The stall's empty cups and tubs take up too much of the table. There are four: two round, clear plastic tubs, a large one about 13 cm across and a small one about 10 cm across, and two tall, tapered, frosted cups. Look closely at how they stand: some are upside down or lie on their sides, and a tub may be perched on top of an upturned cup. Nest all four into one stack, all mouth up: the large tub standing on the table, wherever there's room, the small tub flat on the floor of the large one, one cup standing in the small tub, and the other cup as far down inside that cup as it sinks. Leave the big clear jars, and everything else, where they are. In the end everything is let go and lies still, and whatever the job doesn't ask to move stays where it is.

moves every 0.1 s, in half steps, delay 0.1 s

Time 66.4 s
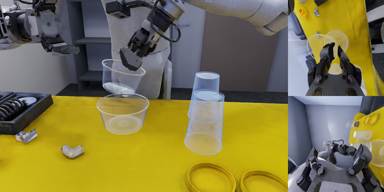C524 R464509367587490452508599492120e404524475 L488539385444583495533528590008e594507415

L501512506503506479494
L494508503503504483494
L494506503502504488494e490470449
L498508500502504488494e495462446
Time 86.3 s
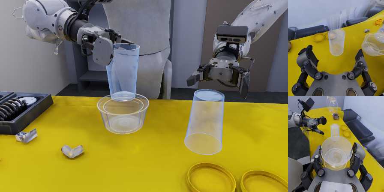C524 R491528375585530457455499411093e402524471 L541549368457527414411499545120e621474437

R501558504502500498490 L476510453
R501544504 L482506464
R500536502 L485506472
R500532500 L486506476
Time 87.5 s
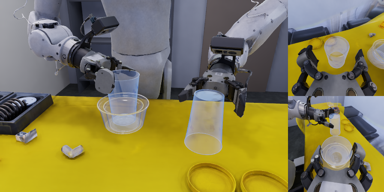C524 R490545375585529457455500411093e402523474 L533553353457526414410499545120e616486435

R500510500500500500529 L495500495498502500460
R502510500500500500529 L495502495500502500460
R502508502502500500524 L497502496500500500460
R502504502500500500507e491498495 L498500498500500500460
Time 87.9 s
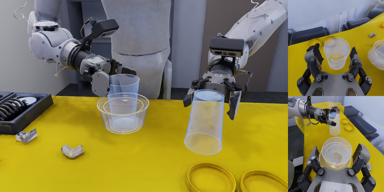C524 R490546375585529457455500411113e402523474 L533553352456526414411500545088e616487435

Re491498495 L498500500500500500460
L498500500500500500460
L498500500500500500460
L498500500500500500460
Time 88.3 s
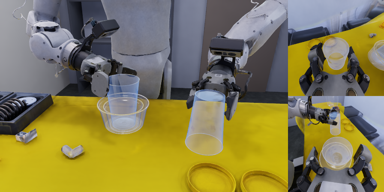C524 R490547375585529457455500411120e401523473 L533553352457526414411500545073e616487435

R498496500 L498484500503500504490
R496488501 L498470500507500505490
R494476501 L491468493516500513490
R492472503 L484474488526500522490
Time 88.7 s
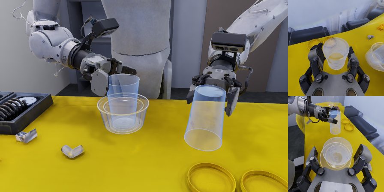C524 R490546376585529457455500411120e401523473 L532551352456528414411497545073e617485434

R492470503 L481474481526500524490
R492470503 L478476479526500522490
R490470504 L476480478526500522490
R491470506 L474480476526500524490
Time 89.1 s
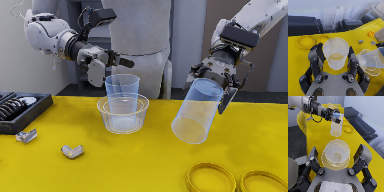C524 R489540376585529457455500411120e399522474 L528547349450539422414470541073e618481432

R492472503 L474482476526500524490
R494472501496500499500 L472482476524500524490
R495478495489500498500 L474484478524500524490
R496482490488500498500 L476486478526500524490
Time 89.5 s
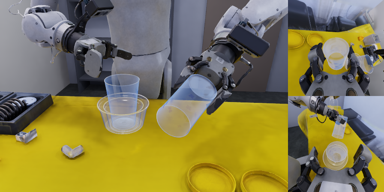C524 R487534376586528456455498411120e397521474 L522544345443544431421448532073e617482430

R496488488489498498500 L476486478526500524490
R496492487489498498500 L476486480526500524490e487526496
R495494483488500500500 L477488482526500524490e485528496
R497492482488500498500 L479490481527498526490
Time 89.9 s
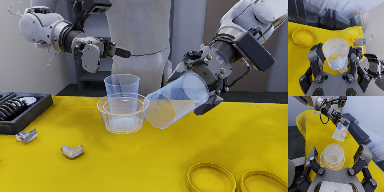C524 R487532374586523455456491411120e397521473 L516542342434547441432429520073e615486428

R497490482489500498500 L479490483527500526490
R495494483489500498500 L481490485526500524490
R495492483489500498500e488498486 L481490485526500524490
R495492483489500498500e487496484 L482490487526500524490
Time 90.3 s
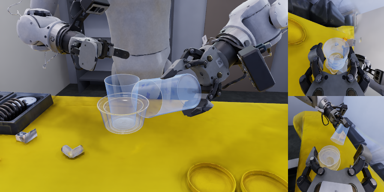C524 R486530371587517453456485412120e397521472 L512541340425545451446416504073e612491426

R495492485488498498500 L482490489526500524490
R495494485489500498500 L482492489526502524490
R495494485490500500500 L484492490526502524490
R496490487489500498500 L486492490528500524490
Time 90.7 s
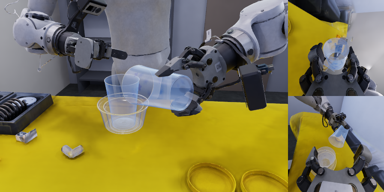C524 R485528367587512453456478413120e396521469 L507539339417540461462408486073e609495424

R494488487489498498500 L485494492529500526490
R494490487491498497500e489496486 L485494492527500526490e473530494
R493490485489500498500 L487494494528502524490
R494490487489500498500 L487492496528502524490
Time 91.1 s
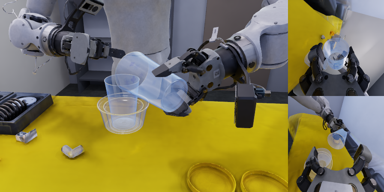C524 R484526365588507453456472415120e395521467 L504538338410532470479408467073e604500422

R492488487489500498500 L487494496526500524490
R492488487489500498500 L486494498528500524490
R491488485489500498500 L488496500528502524490
R492486487489500498500 L489492498526502524490
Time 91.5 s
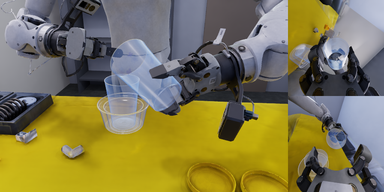C524 R483523363588502453456467416120e395521465 L501537338406523476492413451073e600504420

R494490491494500499500 L493498497516500513490
R497492492494500499500 L494498499514500512490
R497492492494500499500 L494496501516502513490
R497492492494500499500 L494496501516502513490
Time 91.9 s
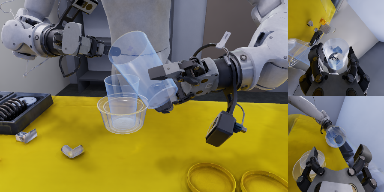C524 R482521361588498453456463419120e395521463 L499535339403513480503422437073e597507419

R499494496 L496498499512500510490
R501496496493500497500 L494498501512500512490e484514503
R505494493493500497500 L492496503516502513490
R505496493496500499500 L494498501514500512490
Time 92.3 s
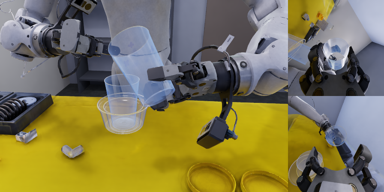C524 R482520360588495453455460420120e395522463 L498535339402507482508428431073e594509419

R504496497 L498500498507500505490
hold
hold
hold
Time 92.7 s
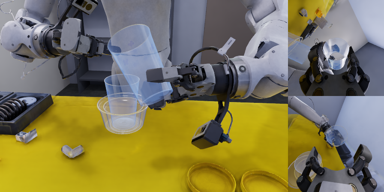C524 R482519359588494453455459421120e396522461 L498534339402503483511433427073e593510418

hold
R526496486500498498500
R552494471
R545492476
R536492482
R537496480
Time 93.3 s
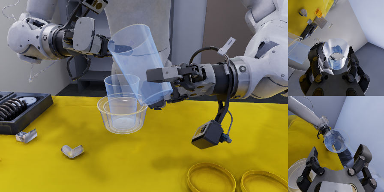C524 R489518356589493454455459420120e400525457 L498534339402503483511433427072e593510418

R539494479
R534494482
R520496489500500500460
R511498494500500500460
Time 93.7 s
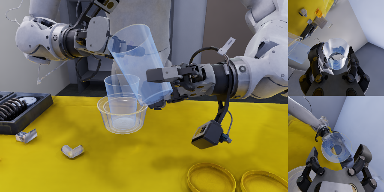C524 R497518352589493454455459420114e405527452 L498534339402503483511433427072e593510418

R504500497500500500460
R500500498500500500460
R500500498500500500460
R500500498500500500460
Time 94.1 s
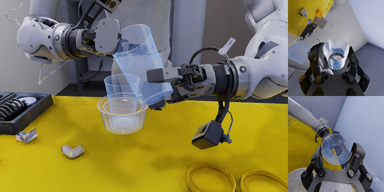C524 R498518351589493454456459420091e406527451 L498534339402503483511433426072e593510418

hold
L500500502500500502540
L500500502500500502540
L500502500500500500540
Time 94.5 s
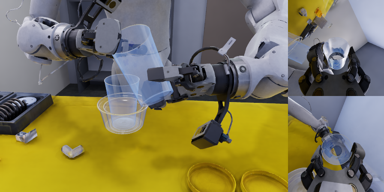C524 R498518351589493454456459420091e406527451 L498534339402503483511433426078e593510418

L502502498500500500523
L502500498500498500509
hold
hold
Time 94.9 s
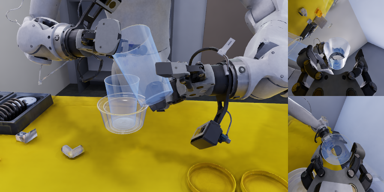C524 R498518351589493454456459420091e406527451 L497534339402503483511433426120e592510419

hold
hold
L516500501
L529500503
L546500509
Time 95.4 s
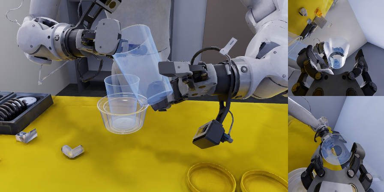C524 R498518351589493454456459420091e406527451 L499534339402503482511433426120e594509419

L555498511
R499490506507498505490 L560500510
R496482513514496510490 L559500511
R494466523519492515490 L537500526
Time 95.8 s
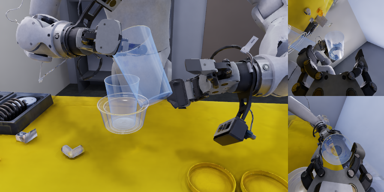C524 R498517352589497455457462418091e405527451 L510534341402502482512433427120e599506422

R490462528521490519490 L515502540
R487458533520492521490e457478471 L494502552
R486462537522492521490e445468462 L490504550
R485474545522488523490 L493502532e502504524
